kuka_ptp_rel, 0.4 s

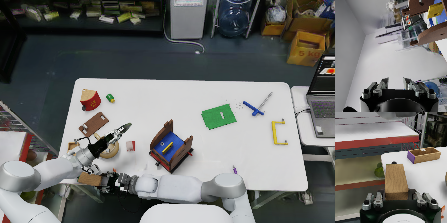R joints -12 88 -72 70 52 -7 3, 360 350 15, 18 85 -50, 98 -20 0, 48. L joints 159 39 -63 -78 19 1 -77, 545 187 247, 59 -78 18, 31 2 -95, 33. Camera 48 -13 1338, 46 3 -89, 3 -100 -2

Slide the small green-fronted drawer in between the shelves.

R: PTP_REL {A1 -0.46, A2 -1.29, A3 3.10, A4 3.31, A5 -1.72, A6 -3.47, A7 -0.09}
R: GRIP(5.7)
L: PTP_REL {A1 -0.16, A2 0.23, A3 -0.20, A4 0.33, A5 -0.03, A6 0.14, A7 0.07}
L: GRIP(33.2)
